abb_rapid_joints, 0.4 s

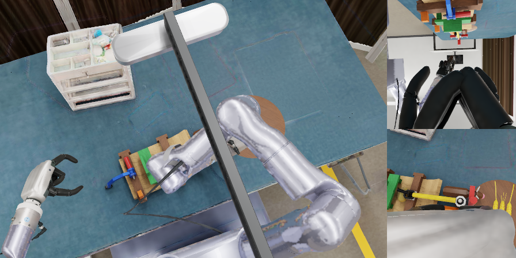R joints 110 -93 26 -88 92 110 9, 319 -145 176, 55 21 -80, 25 -96 -8, 22, tips -13 98 110, -31 114 140, -31 74 86, -43 74 67, -58 71 57. L joints -26 -56 0 -101 91 57 -40, 338 254 194, -5 -94 -34, 100 -7 3, 65, tips 25 85 130, 44 135 145, 34 77 77, 47 83 63, 62 81 51. Camera -24 59 1262, 33 -12 -94, -35 -94 0
T_ROB_R: MoveAbsJ [109.8,-93.4,26.4,-87.9,91.6,110.1,8.9], vmax, fine, tool0;
T_ROB_R: g_MoveTo 21.9;
T_ROB_R: Set_thumb [-12.5,98.1,110.4];
T_ROB_R: Set_index [-31.3,113.7,140.5];
T_ROB_R: Set_middle [-31.2,74.1,86.2];
T_ROB_R: Set_ring [-42.6,74.2,67.1];
T_ROB_R: Set_little [-58.4,71.2,57.1];
T_ROB_L: MoveAbsJ [-26.0,-55.8,0.1,-100.6,90.9,56.5,-39.8], vmax, fine, tool0;
T_ROB_L: g_MoveTo 64.6;
T_ROB_L: Set_thumb [25.4,85.2,130.1];
T_ROB_L: Set_index [44.5,135.5,145.3];
T_ROB_L: Set_middle [33.7,76.9,77.0];
T_ROB_L: Set_ring [46.7,83.5,62.6];
T_ROB_L: Set_little [61.6,80.7,51.3];

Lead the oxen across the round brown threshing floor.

T_ROB_R: MoveAbsJ [110.3,-96.6,20.3,-81.6,93.3,107.5,10.2], vmax, fine, tool0;
T_ROB_R: g_MoveTo 28.1;
T_ROB_R: Set_thumb [-12.4,98.1,110.2];
T_ROB_R: Set_index [-31.3,113.5,140.4];
T_ROB_R: Set_middle [-31.2,74.1,86.0];
T_ROB_L: g_MoveTo 67.3;
T_ROB_L: Set_index [44.5,135.4,145.3];
